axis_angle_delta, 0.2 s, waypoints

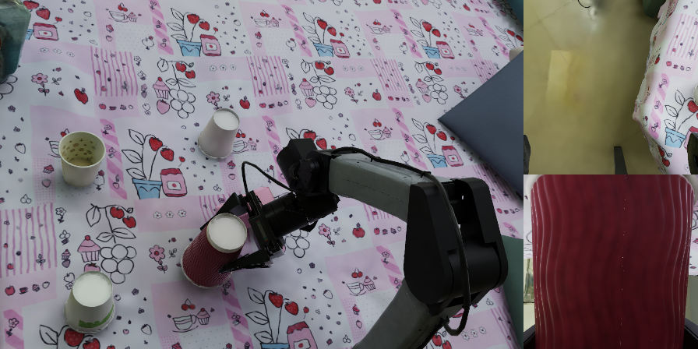R 292 -159 98, 11 84 -53, -99 8 -8, 70. L 269 277 322, 46 1 -89, 3 -100 0, 98. Camera 76 199 846, 32 -53 -79, -50 -80 33

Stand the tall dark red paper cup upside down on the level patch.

right position: -0.5 0.2 -0.3; rotation: 0.20 0.98 0.10 1.6; gripper: 6.9
left position: 0.0 0.0 0.0; rotation: 0.40 -0.71 -0.58 0.1
